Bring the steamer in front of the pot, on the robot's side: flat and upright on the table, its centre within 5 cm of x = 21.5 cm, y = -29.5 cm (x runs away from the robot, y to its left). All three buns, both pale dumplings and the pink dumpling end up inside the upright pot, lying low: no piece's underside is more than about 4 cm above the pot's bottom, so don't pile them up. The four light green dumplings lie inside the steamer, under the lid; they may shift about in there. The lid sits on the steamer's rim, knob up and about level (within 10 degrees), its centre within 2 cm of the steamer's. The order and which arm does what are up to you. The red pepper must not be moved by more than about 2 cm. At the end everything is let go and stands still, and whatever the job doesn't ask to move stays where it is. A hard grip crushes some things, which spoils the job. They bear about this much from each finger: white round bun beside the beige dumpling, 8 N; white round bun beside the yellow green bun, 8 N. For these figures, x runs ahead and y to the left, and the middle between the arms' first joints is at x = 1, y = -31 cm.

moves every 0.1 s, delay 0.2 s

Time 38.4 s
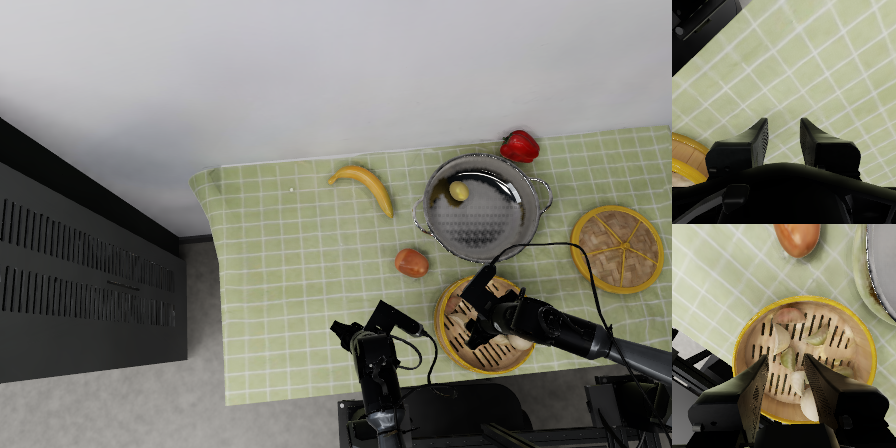C575 R579740260492600501568505573042 L518732250499600510415494552029

R497528499496498494500
R498526499496499495500
R499521499497500497500
R498516499
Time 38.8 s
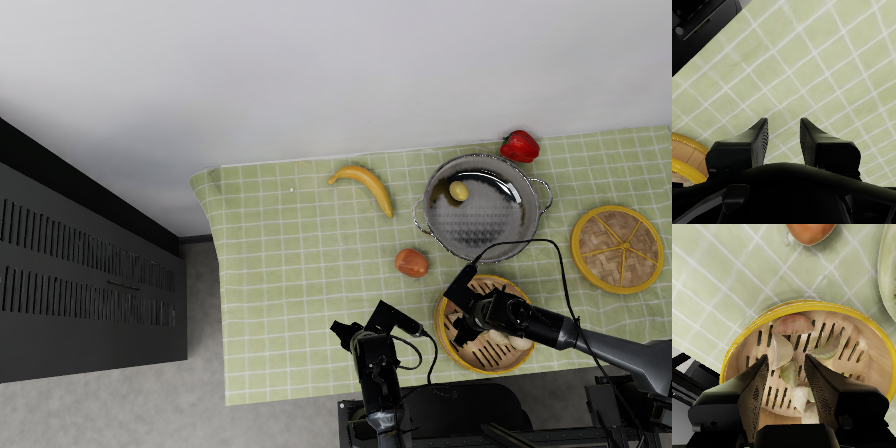C575 R578750261501600497567502575042 L518732250499600510415494552029

R497509500
R498506500
R498505500
R498504499
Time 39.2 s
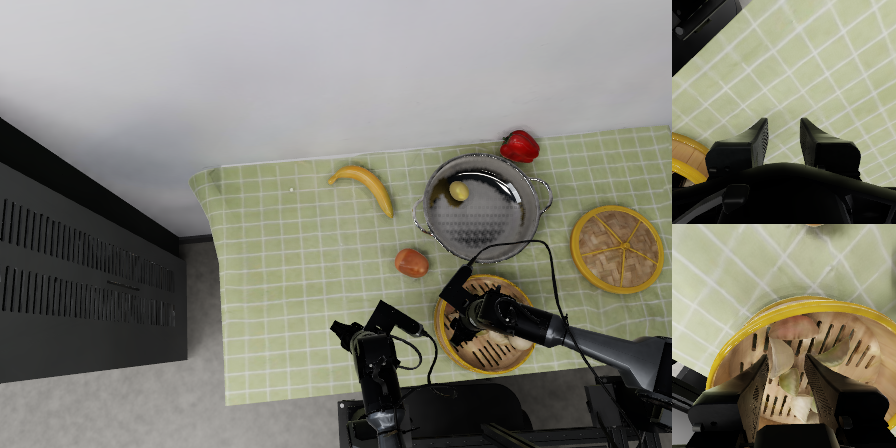C575 R579753260504600496567501575042 L518732250499600510415494552029

R498504499
R498504499
R498504500499500502473
R498504500499500502473
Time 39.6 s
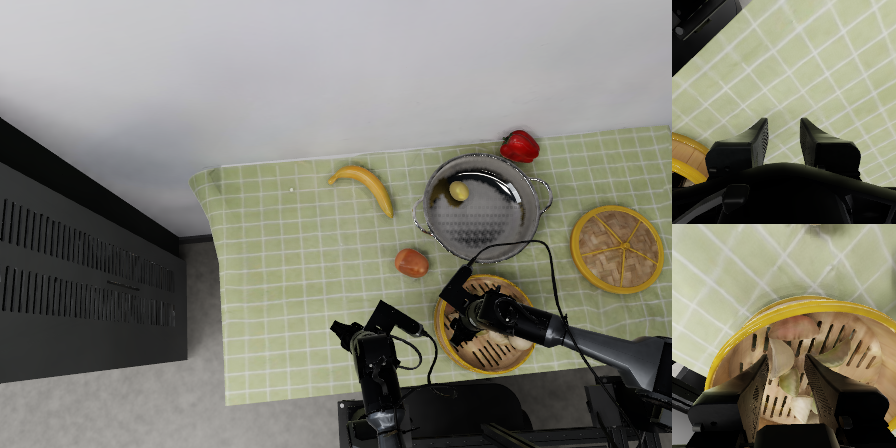C575 R579753260503600496567501575042 L518732250499600510415494552029

R498503500499500501485
R499501500499500500492
R499501500499500501492
R499501499499500500492
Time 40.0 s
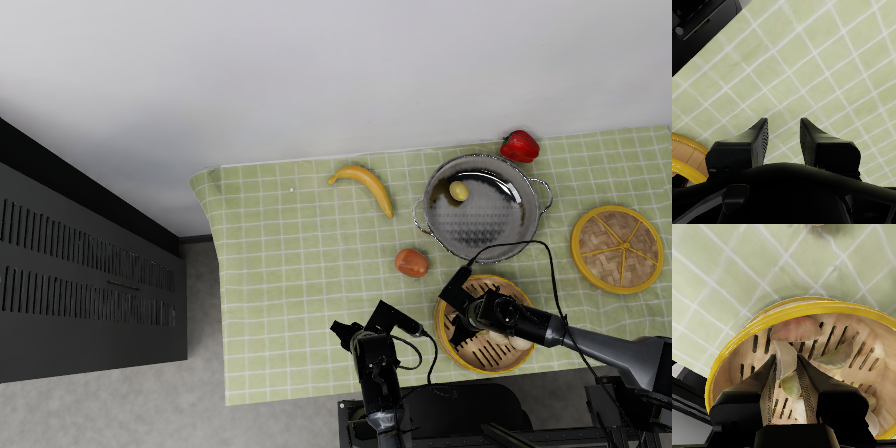C575 R579754260502600496566502575023 L518732250499600510415494552029

R499489500
R499477500
R500466502502500503490
R502458503503500506490
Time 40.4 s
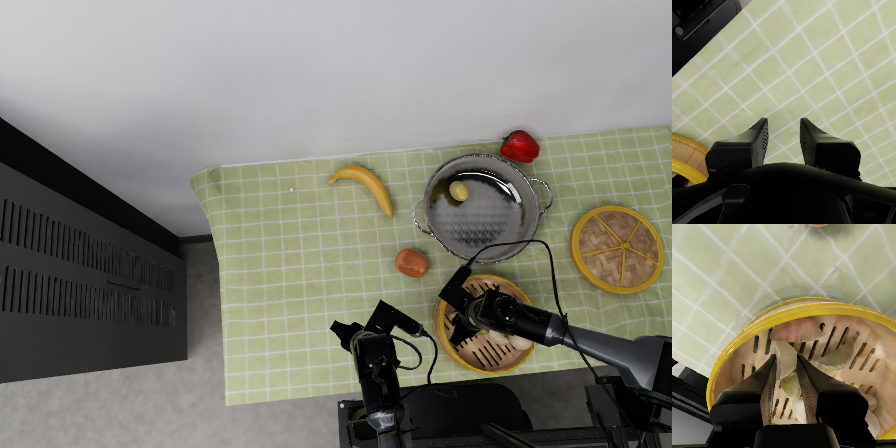C575 R577753260501600495567503575023 L518732250499600510415494552029

R502453508506500511490
R504452511508500514490
R505467509506500511490
R502481507504500506490
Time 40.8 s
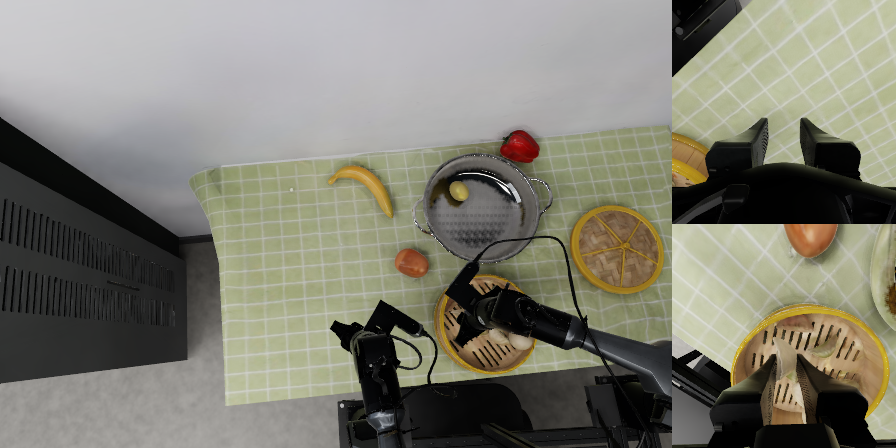C575 R578740262492600499566506575022 L518732250499600510415494552029

R501492504502500502490
R502495503
R502495503
R502495503
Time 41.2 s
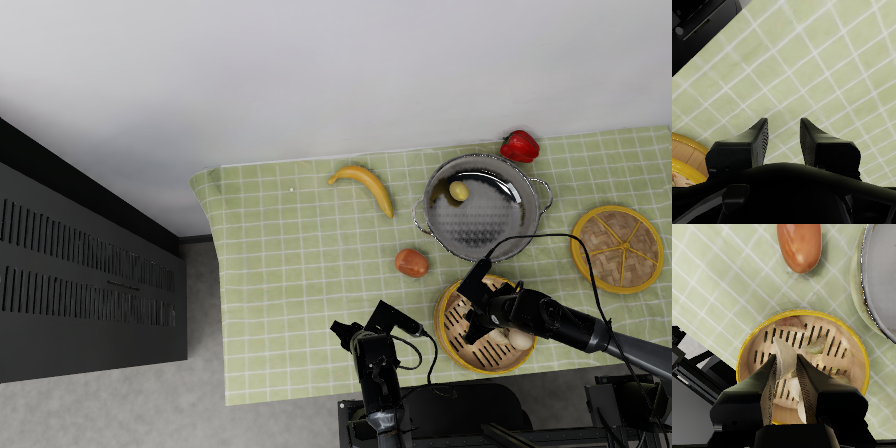C575 R578736263487599502566507575022 L518732250499600510415494552029

R502495502
R501496501
R501497501
hold
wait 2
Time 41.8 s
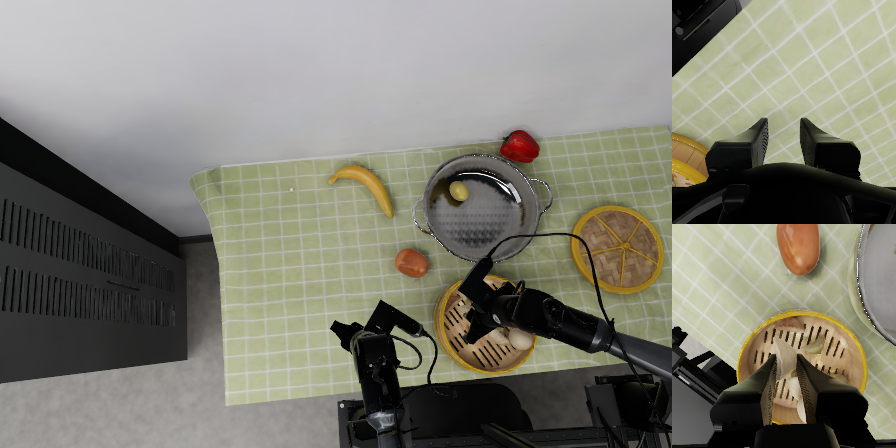C575 R578735263486599502566508575022 L518732250499600510415494552029

R501499515503501502490
R501499530505502504490
R500499543507503506490
R498499548509503507490
R496499548509503507490
R495500547509502507490
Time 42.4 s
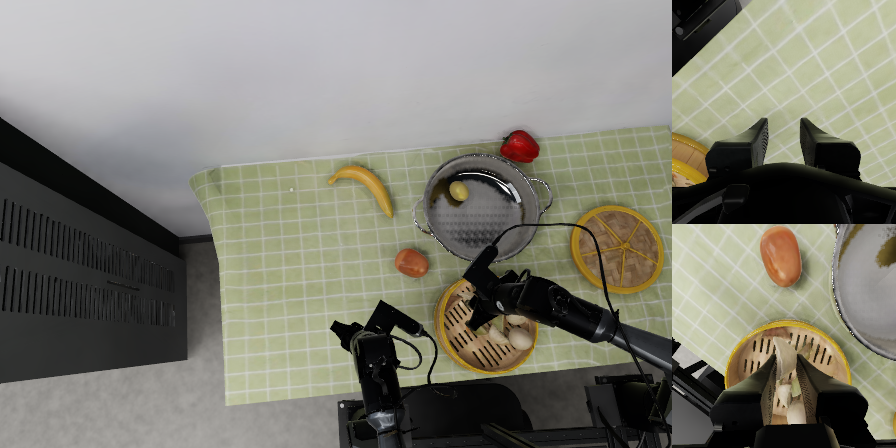C575 R579734274482598508568507573022 L518732250499600510415494552029

R495501547508502506490
R495501548508502506490
R495501548508503506490
R496501548509503507490
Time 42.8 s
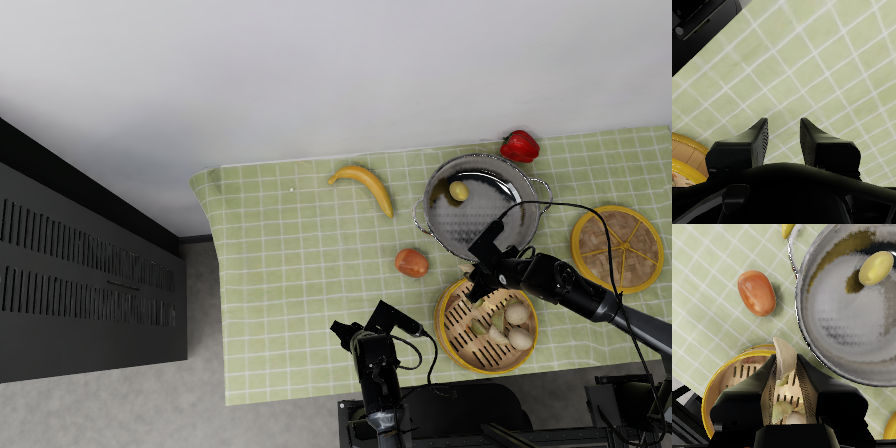C575 R579734289476596516570505571022 L518732250499600510415494552029

R496501548509503507490
R495501549509503507490
R495502549509503507490
R496503548509503507490
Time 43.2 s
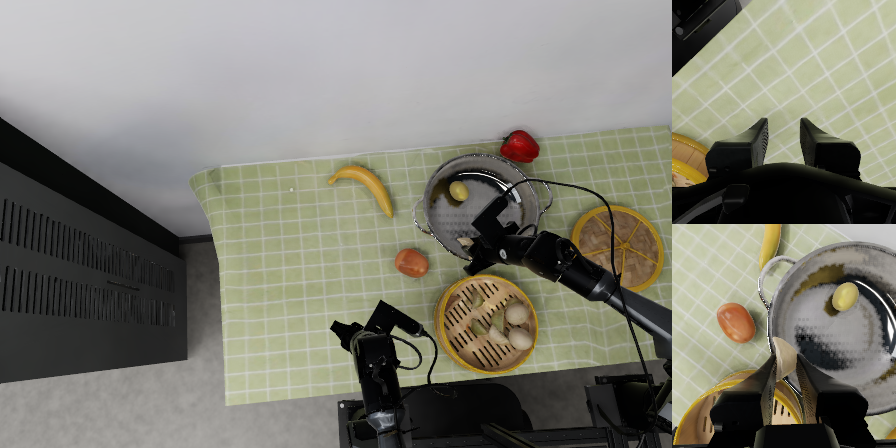C575 R579734304471592525573504568022 L518732250499600510415494552029

R496512544507502505490
R496520541505502503490
R495519530503501502490
R496528521499501499490
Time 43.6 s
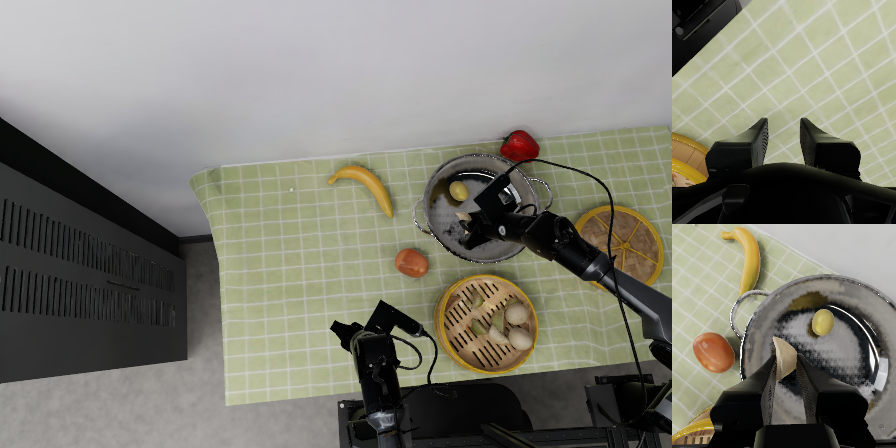C575 R579737318468589533575503566022 L518732250499600510415494552029

R495534515496500497490
R495527510496500498490
R498532505495500497490
R499535504494500497490
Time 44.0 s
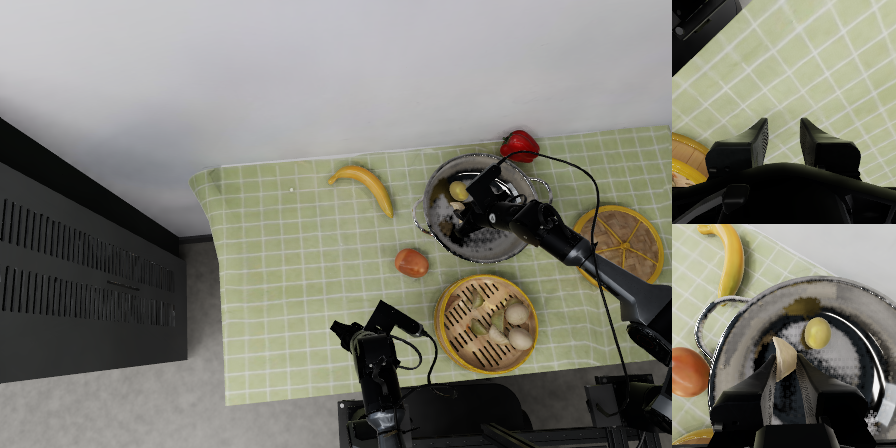C575 R579746324471590532576502565022 L518732250499600510415494552029

R498532503495500497490
R498529501496500498490
R498517499
R497508500
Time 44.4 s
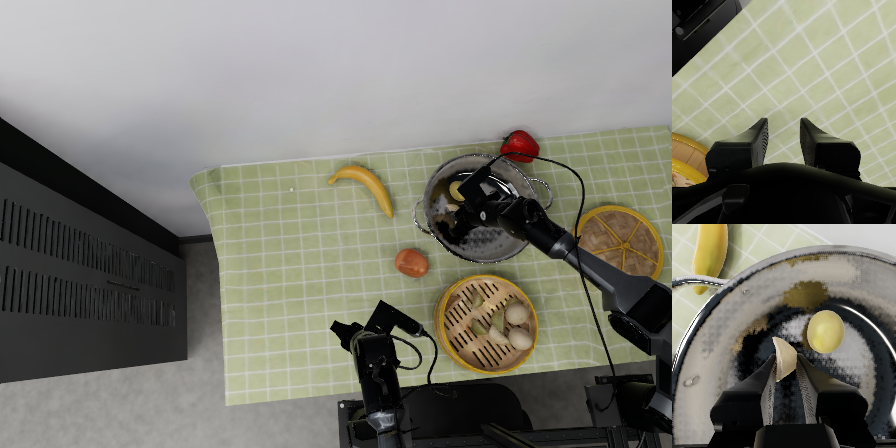C575 R579756325474593527576502565022 L518732250499600510415494552029

R497503500500500502514
R496502500500500502514
R496502501500501502510
R497502501
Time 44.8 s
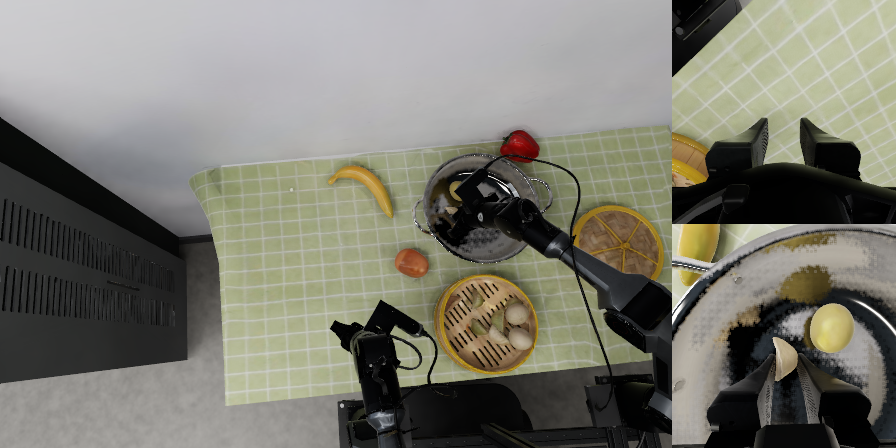C575 R579757325475593526575502566034 L518732250499600510415494552029

R497502501
R498502500
R502492496
R505482493
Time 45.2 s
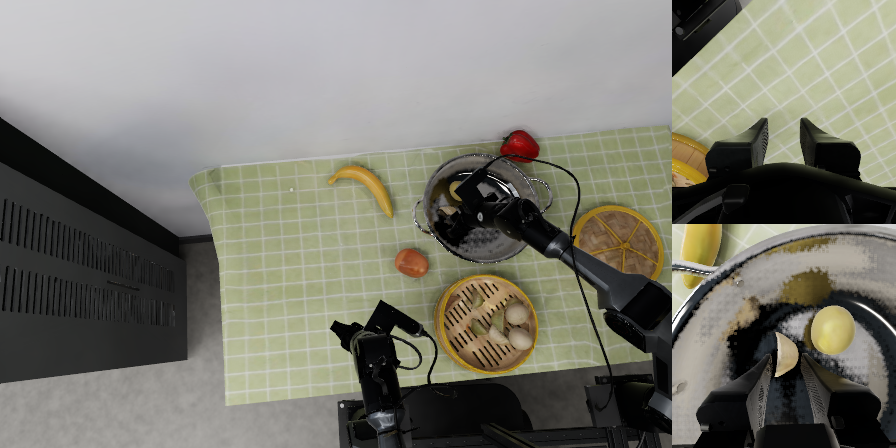C575 R579757325474593527576503565035 L518732250499600510415494552029

R508466490501500501515
R509453489503500503515
R509446489505500504527
R509445489505500505520
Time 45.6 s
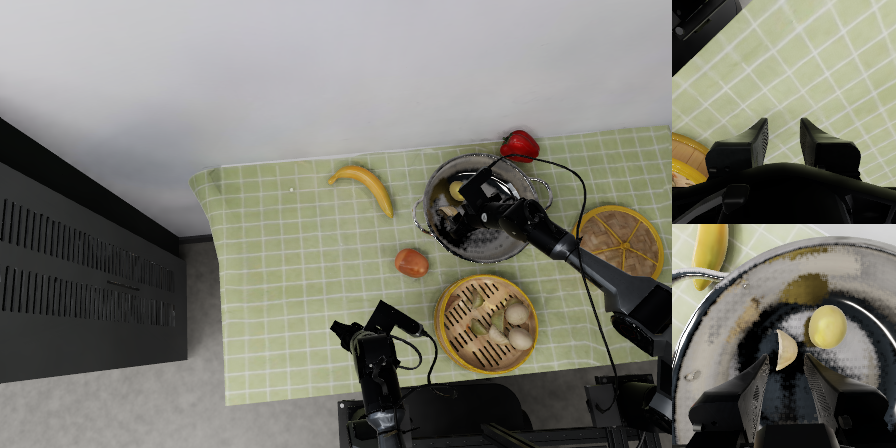C575 R580749323472592528576503565049 L518732250499600510415494552029

R506463492504500503510
R504481495
R503495497
R502500497
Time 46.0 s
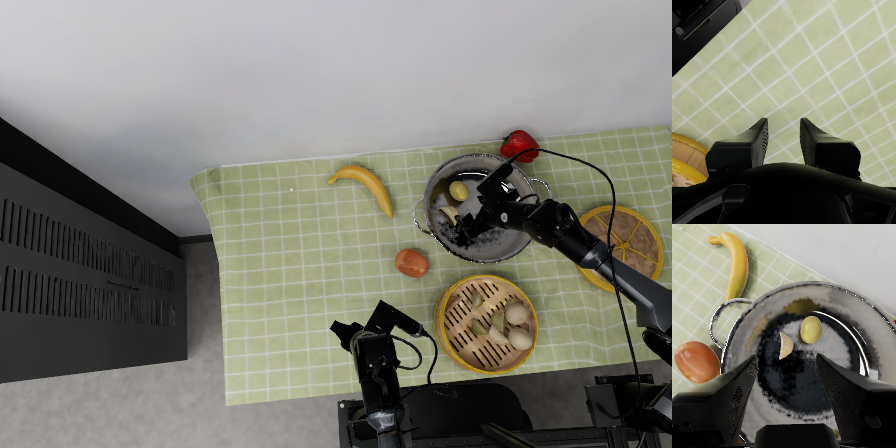C575 R582735321467588533576503565068 L518732250499600510415494552029

R502499497
R502499497
R501498498
R501498499
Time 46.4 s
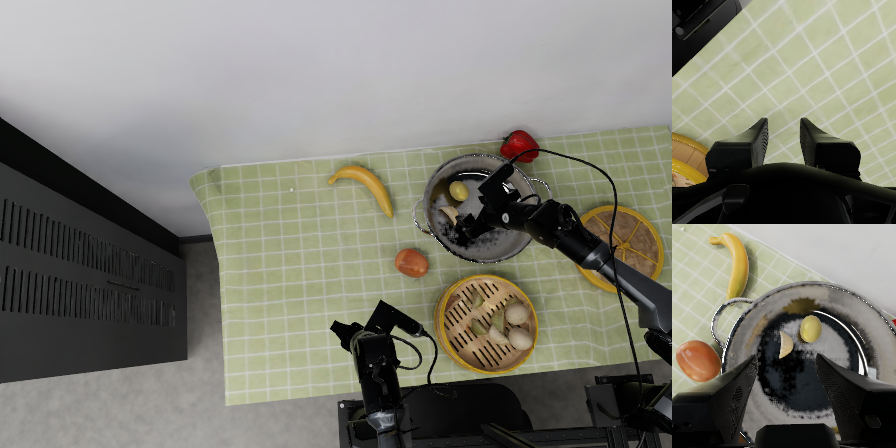C575 R582736321468589533576503565068 L518732250499600510415494552029

R501498499
hold
hold
hold
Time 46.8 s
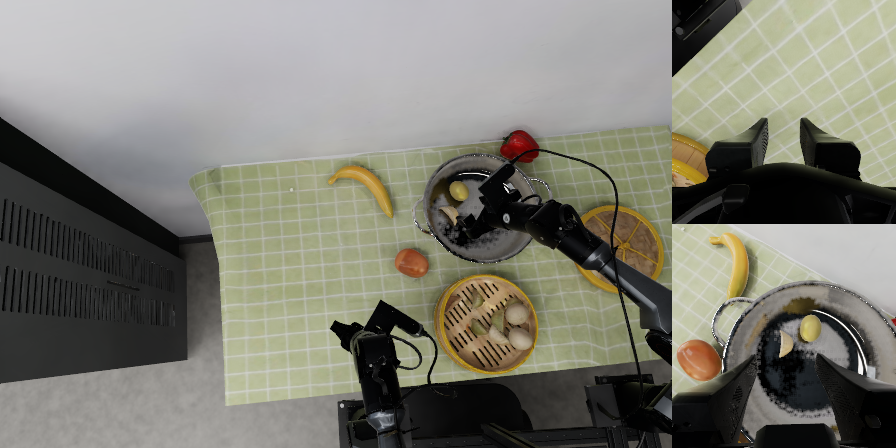C575 R582735321468589533576503565068 L518732250499600510415494552029

hold
R496502483497498498500
R488506439489492495500
R485510386481486490500
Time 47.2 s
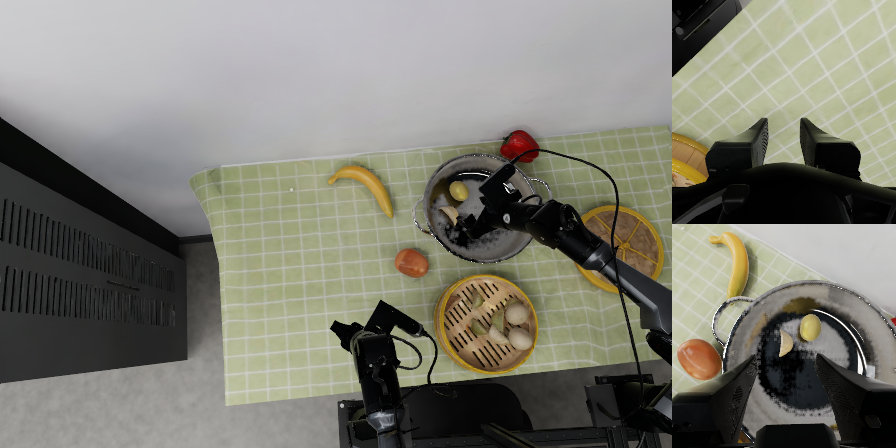C575 R582735320468589532576503565068 L518732250499600510415494552029

R491512347475481485500
R497508386481486489500
R509506398483488489500
R514504427488492491500
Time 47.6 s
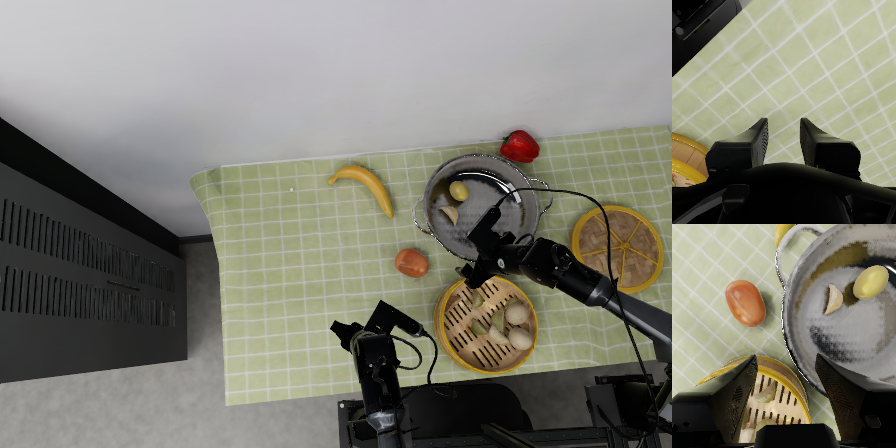C575 R579738280478597508563508578068 L518732250499600510415494552029

R512503451491495493500
R505502475495498497500
R500501492
R500502497
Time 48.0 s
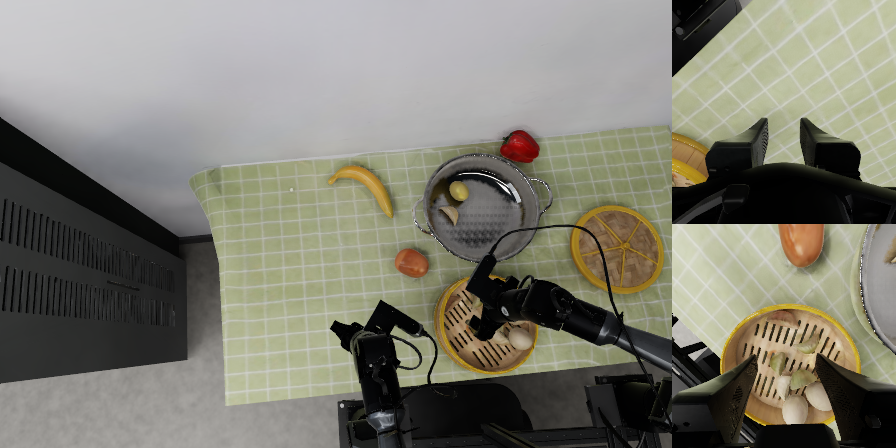C575 R582738263485599497557511581068 L518732250499600510415494552029

R499501497
R499501497
R499501498
hold
hold
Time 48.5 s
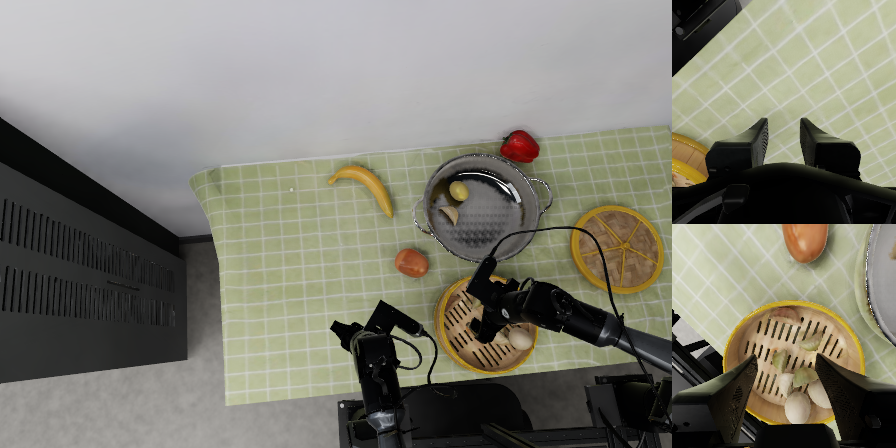C575 R582738263485599497558511581068 L518732250499600510415494552029

hold
hold
R490507507500504499500
R480514515499507498500
R479522516500507498500
